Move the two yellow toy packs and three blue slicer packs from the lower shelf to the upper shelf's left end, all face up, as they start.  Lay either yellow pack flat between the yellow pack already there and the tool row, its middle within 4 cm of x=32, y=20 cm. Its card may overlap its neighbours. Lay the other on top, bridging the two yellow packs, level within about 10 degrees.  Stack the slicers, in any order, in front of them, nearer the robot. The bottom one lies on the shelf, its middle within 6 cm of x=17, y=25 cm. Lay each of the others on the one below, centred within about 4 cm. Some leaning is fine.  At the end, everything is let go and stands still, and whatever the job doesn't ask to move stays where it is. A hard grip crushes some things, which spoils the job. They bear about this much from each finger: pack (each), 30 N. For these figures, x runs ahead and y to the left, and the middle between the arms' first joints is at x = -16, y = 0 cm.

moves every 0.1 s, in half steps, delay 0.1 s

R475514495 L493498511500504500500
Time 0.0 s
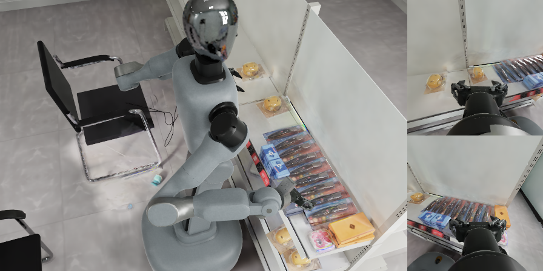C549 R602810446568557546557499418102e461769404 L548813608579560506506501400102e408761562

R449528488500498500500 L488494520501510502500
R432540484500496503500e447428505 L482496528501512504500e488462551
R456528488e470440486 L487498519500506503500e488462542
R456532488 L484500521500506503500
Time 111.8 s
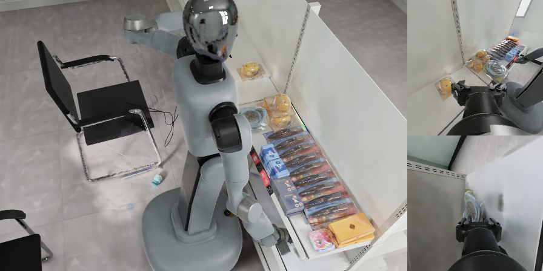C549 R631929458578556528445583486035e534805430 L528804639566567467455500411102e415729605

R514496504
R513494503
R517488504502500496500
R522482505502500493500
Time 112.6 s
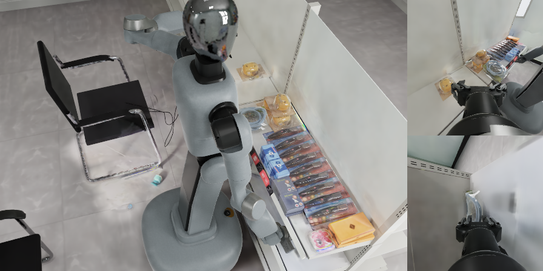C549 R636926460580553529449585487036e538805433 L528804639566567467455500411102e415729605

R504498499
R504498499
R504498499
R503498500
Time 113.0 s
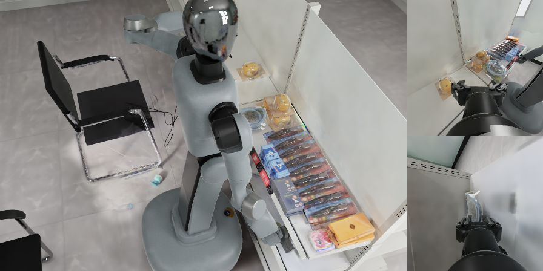C549 R636926460580552529449585487036e538805433 L528804639566567467455500411102e415729605

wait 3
R503498500500500500494
R500498500500500500494
R499500498500500500487
R496504495500500500487
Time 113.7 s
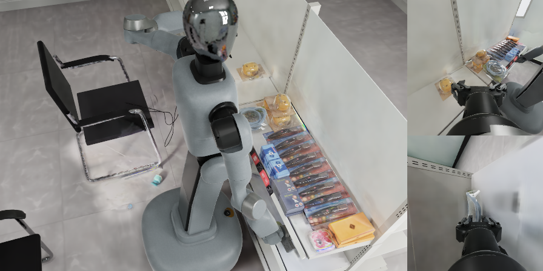C549 R637925460581552529450585487030e538805433 L528804639566567467455500411102e415729605

R496504495501500502487
R500500503501500502488
R501498502500500500489
R500498500500500500490
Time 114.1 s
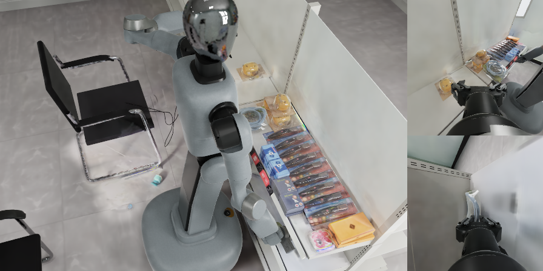C549 R637926460580552529449585487019e538805433 L528804639566567467455500411102e415729605

R500500500500500500490
R502500499500500500494
R500500500500500500494
R501500502500500500494
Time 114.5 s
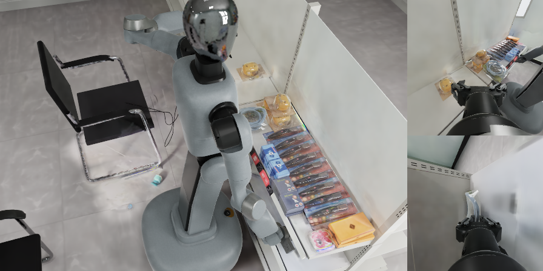C549 R637926459580552529449585487017e538805433 L528804639566567467455500411102e415729605

R501500502500500500504
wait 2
R479488494500496494500
R456474488503492487500
R436472480502494490500
R428478479499498496500
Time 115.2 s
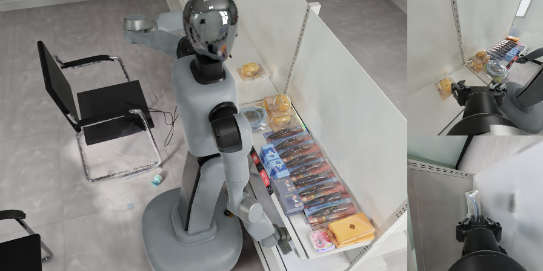C549 R632922458582547531454588487018e532805428 L528804639566567467455500411102e415729605

R436474486500498494500
R437472487
R433472483500502497500
R429472484
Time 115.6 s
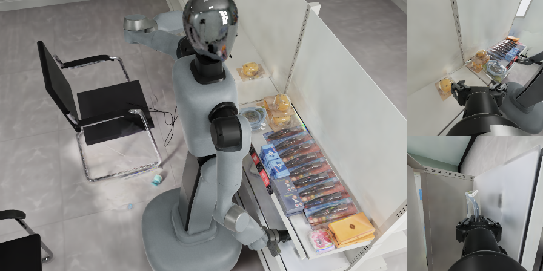C549 R619917455584545532457589486018e519803417 L528804639566567467455500411102e415729605

R451480491500502500500
R453480487499502498500e449486480
R445474484e441482479
R426476481499504498500
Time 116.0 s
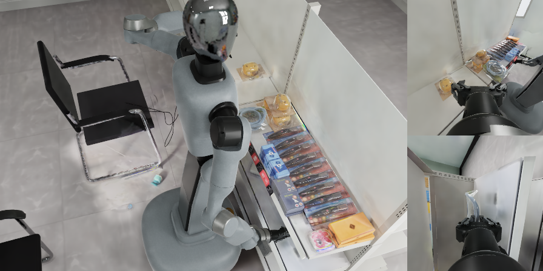C549 R609912453585544531458590487018e508799411 L528804639566567467455500411102e415729605

R450482487
R453482490
R445476484500500497500
R426478481
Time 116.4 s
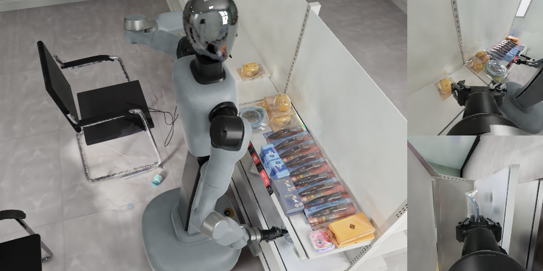C549 R598907450586542529460591487018e499795407 L528804639566567467455500411102e415729605

R447488487
R452484486
R442478483499500498500
R424482480e449470488
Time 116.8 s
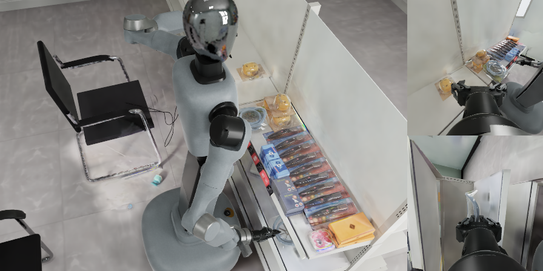C549 R587904448586542529460591487018e492791403 L528804639566567467455500411102e415729605

R447490487e463480497
R450488487
R440480488
R423484483498498501500
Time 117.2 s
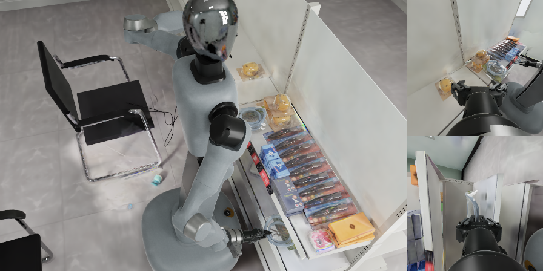C549 R576900445586542529461591487018e485786401 L528804639566567467455500411102e415729605

R447490487
R451484489
R442474486500498497500
R426474484
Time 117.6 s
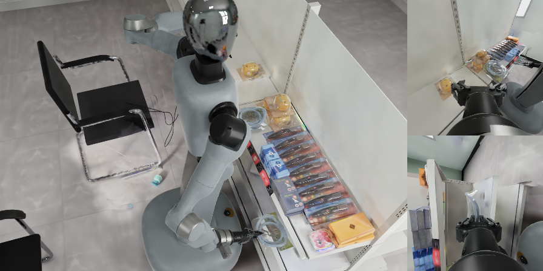C549 R565897443586541530461591487018e479781399 L528804639566567467455500411102e415729605

R449486486
R447460487e460454487
R432430484500498497500e448432478
R431408482
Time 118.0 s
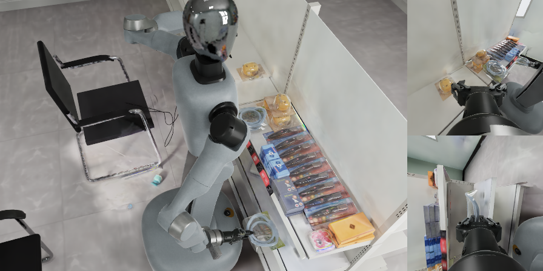C549 R554889440586540530462592486018e473773396 L528804639566567467455500411102e415729605

R449396488502500499500
R478382495503500495500
R489382499503500495500e468406474
R497380500503502495500e471404480
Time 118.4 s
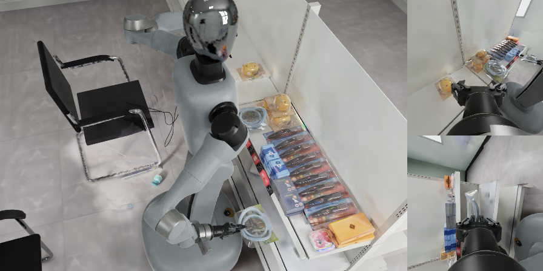C549 R545868438587538531464593487018e465755389 L528804639566567467455500411102e415729605

R497380500502502496500
R500380506502500496500
R502382506502500496500
R506386523503494495500e498410486
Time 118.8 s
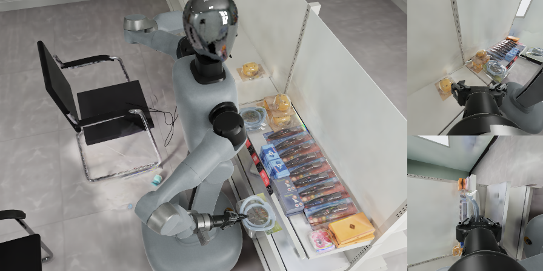C549 R545845438589534531468594488018e462736384 L528804639566567467455500411102e415729605

R509390539502488496500e507414486
R518410566500480497500
R523426587502472499500
R525454586503472497500
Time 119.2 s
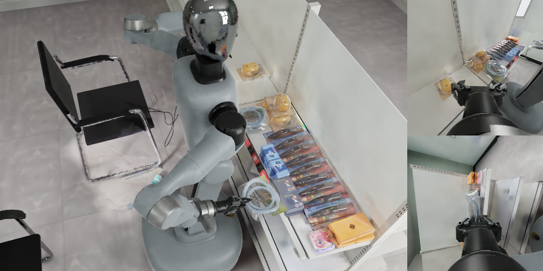C549 R548825449586532541471595485018e465722380 L528804639566567467455500411102e415729605

R520476577502474499500
R518488571500476500500
R513488549502484499500
R511492551502484499500
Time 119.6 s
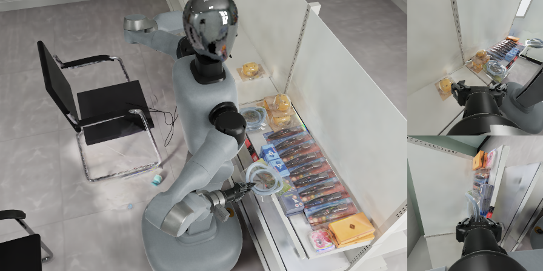C549 R552820463578531555475595481018e473723374 L528804639566567467455500411102e415729605

R513500565500478503500
R519494576501474502500
R514492551502482499500
R513494549502484499500
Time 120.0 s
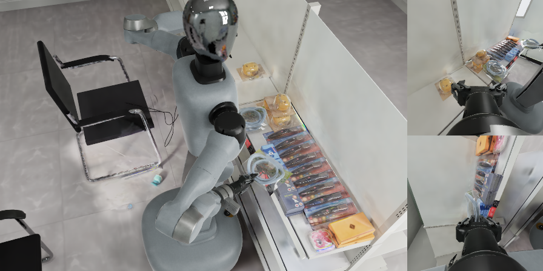C549 R555820475569532565477595477018e480729371 L528804639566567467455500411102e415729605

R511498563500478500500
R518492574502474499500
R513494549502484499500e517532499
R511494551500484500500e513536503
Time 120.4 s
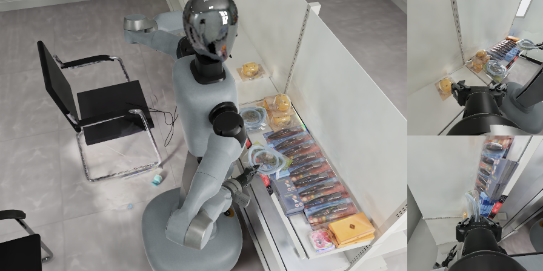C549 R558820487559532575481595474018e486736369 L528804639566567467455500411102e415729605

R510498565498478501500
R518490574502474499500
R511494548502484499500
R509494548502484499500
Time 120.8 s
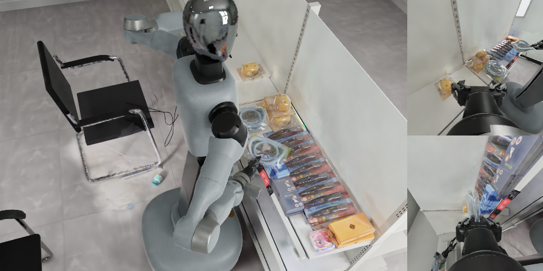C549 R560820498547533582484595471018e491745370 L528804639566567467455500411102e415729605

R501500564500478500500
R510496575499476498500
R507496546500484500500
R506494547502484499500
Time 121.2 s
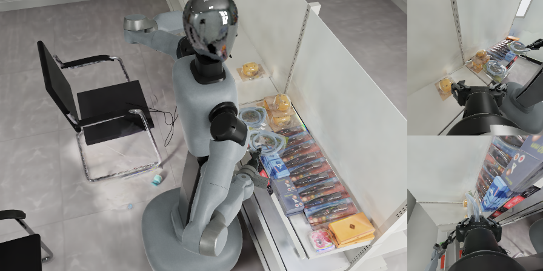C549 R561820510535533588489594469018e497756372 L528804639566567467455500411102e415729605

R496502564500478500500e519568531
R502498574500476500500e525582542
R504498546500486500500
R502498546500486500500
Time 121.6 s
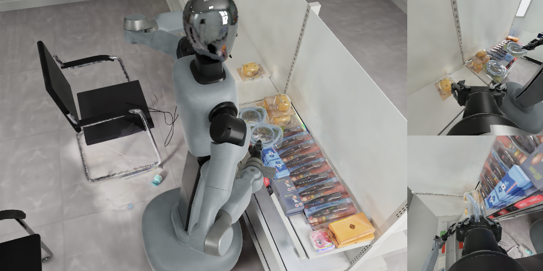C549 R561819522522534592493594467018e502769378 L528804639566567467455500411102e415729605

R489506561498478501500
R495498575500476500500
R497498547500486500500
R496498548502486499500e553534526
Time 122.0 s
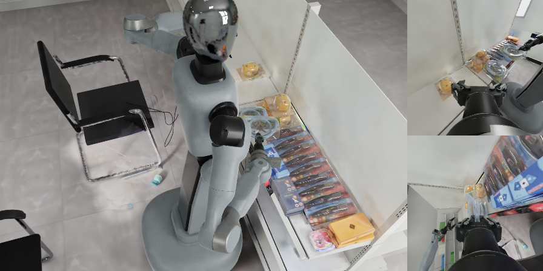C549 R560820533509535593498594466018e509780385 L528804639566567467455500411102e415729605

R486508561498478501500e573542538
R488506573497476500500
R494502549500484500500
R494502549500486500500e564522533
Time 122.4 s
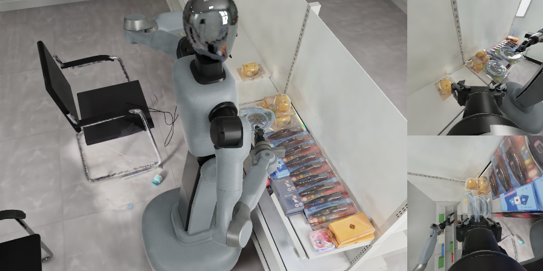C549 R558820545496535593502594465018e521789394 L528804639566567467455500411102e415729605

R490512560497484500500e579524541
R487512571497482500500
R489510549498488501500
R493514548500492500500e555510538
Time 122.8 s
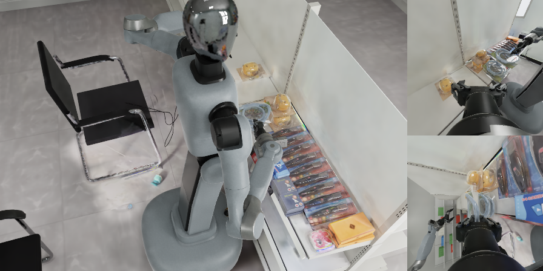C549 R556821556486536592506593464018e533794403 L528804639566567467455500411102e415729605

R491524557498490501500e566510544
R487526566497488500500
R491518542497492500500
R495528525e537496519
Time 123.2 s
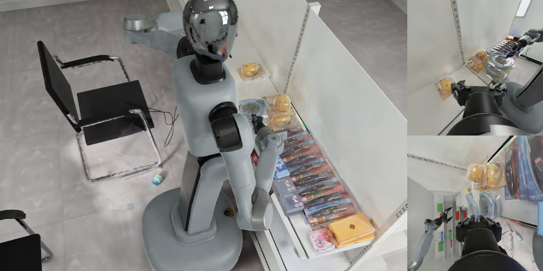C549 R555825567480537591509593464018e542797412 L528804639566567467455500411102e415729605

R500540518e542492512
R497544515497496500500
R496532511
R498524507
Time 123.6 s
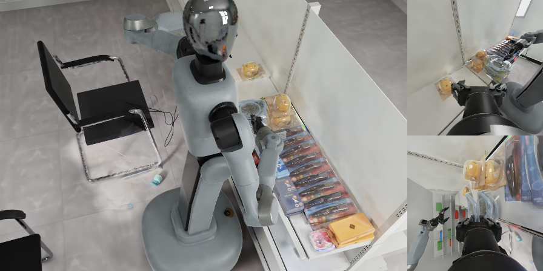C549 R555831571479538590509593464018e548796415 L528804639566567467455500411102e415729605

R498524501e527488498
R499522498e533484496
R499520496
R499518498
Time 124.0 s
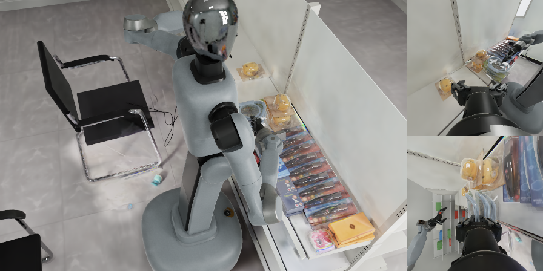C549 R555835572479537590510593464018e552795416 L528804639566567467455500411102e415729605

R499518498
R498516501e521490500
R497514500e524488501
R499512496
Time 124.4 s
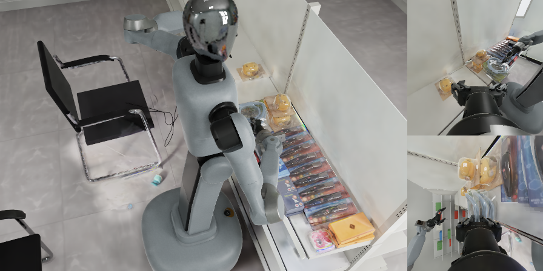C549 R555837572479537590509593464018e554795416 L528804639566567467455500411102e415729605

R499510496
R499508498
R499506498
R499504498
